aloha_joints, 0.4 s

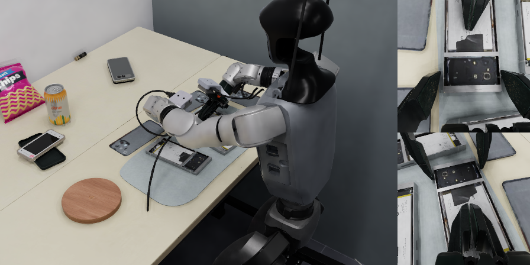R joints -36 -39 19 23 10 15 64, 331 -100 21, 23 75 -62, 95 -31 -2, 2. L joints -70 13 -46 56 -3 12 -68, 336 -26 18, -4 -61 -79, -100 5 1, 82. Camera -410 882 910, 48 -63 -61, -79 -61 0
[-1.227, 0.231, -0.805, 0.973, -0.056, 0.206, -1.187, 1.00, -0.635, -0.678, 0.328, 0.399, 0.175, 0.267, 1.115, 0.03]

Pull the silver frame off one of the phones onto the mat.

[-1.218, 0.230, -0.806, 0.979, -0.054, 0.199, -1.182, 1.00, -0.628, -0.676, 0.329, 0.405, 0.177, 0.258, 1.115, 0.02]
